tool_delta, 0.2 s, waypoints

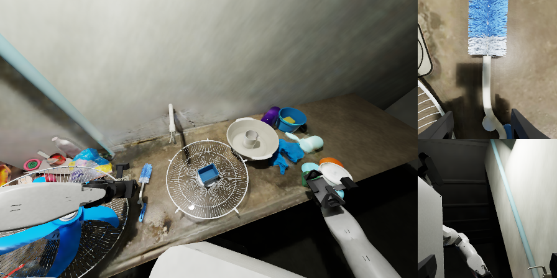R 410 481 171, -57 -81 12, -6 19 98, 89. L -358 612 194, -2 92 38, 100 1 3, 45. Base. Head 15 52. Camera 730, 0 79 61, 100 0 0

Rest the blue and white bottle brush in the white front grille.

R500500500500500500501 L498498529500500499501 B500500500
